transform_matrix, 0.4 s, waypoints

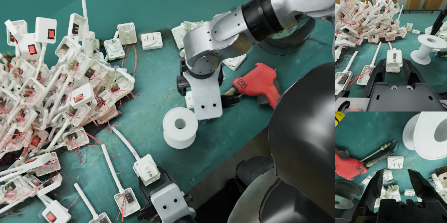R 262 -63 53, -1 -1 -100, 49 87 -1, 53. L 187 116 49, 94 -12 -32, -13 -99 0, 34. Camera 63 165 770, 27 -20 -94, -62 -78 -1
right matrix: -0.871 0.491 -0.012 0.262 0.491 0.871 -0.009 -0.063 0.006 -0.014 -1.000 0.053; gripper: 0.053
left matrix: 0.320 -0.130 0.938 0.187 -0.039 -0.992 -0.124 0.116 0.947 0.003 -0.323 0.049; gripper: 0.034

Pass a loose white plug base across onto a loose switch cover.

right matrix: -0.874 0.486 -0.010 0.263 0.486 0.874 -0.011 -0.064 0.003 -0.014 -1.000 0.039
left matrix: 0.330 -0.119 0.937 0.186 -0.046 -0.993 -0.110 0.117 0.943 -0.007 -0.333 0.041; gripper: 0.024
